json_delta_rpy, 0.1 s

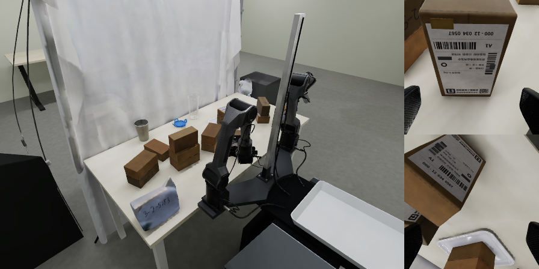R 119 -464 183, 41 2 -91, -65 71 -27, 99. L 119 -15 93, 60 -63 -49, -72 -69 1, 97. Camera -414 759 815, 60 -57 -56, -69 -73 0

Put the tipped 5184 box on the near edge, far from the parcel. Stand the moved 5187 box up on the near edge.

{"right": {"position": {"x": -6.8, "y": -8.9, "z": -0.5}, "rotation": {"roll": 3.2, "pitch": -2.9, "yaw": -8.6}, "grip": 1.00}, "left": {"grip": 1.00}}
